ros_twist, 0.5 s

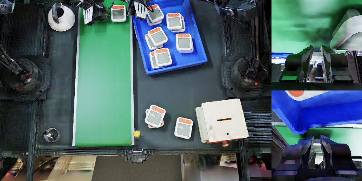R 281 27 71, -1 56 -83, -100 -3 -1, 11. L 270 127 61, 1 -70 -72, 100 2 -1, 13. Camera -304 11 989, 24 -1 -97, -2 -100 0

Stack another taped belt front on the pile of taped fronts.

right_twist: {linear: {x: -0.001, y: 0.001, z: -0.001}, angular: {x: 0.00, y: 0.00, z: 0.00}}
right_gripper: {position: 0.011}
left_twist: {linear: {x: -0.001, y: -0.003, z: -0.001}, angular: {x: 0.00, y: 0.00, z: 0.00}}
left_gripper: {position: 0.014}
